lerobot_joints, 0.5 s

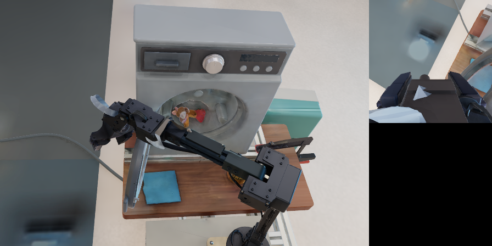R joints 57 4 -3 0 65 31, 204 320 321, 21 32 -92, 46 -87 -19, 47. Camera -206 246 922, 61 -13 -78, -7 -99 11
{"j1.pos": 57.2, "j2.pos": 3.8, "j3.pos": -3.2, "j4.pos": 0.4, "j5.pos": 65.5, "j6.pos": 30.6, "grip.pos": 98}

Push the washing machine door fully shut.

{"j1.pos": 56.7, "j2.pos": 0.8, "j3.pos": 0.7, "j4.pos": 0.4, "j5.pos": 64.7, "j6.pos": 29.5, "grip.pos": 99}
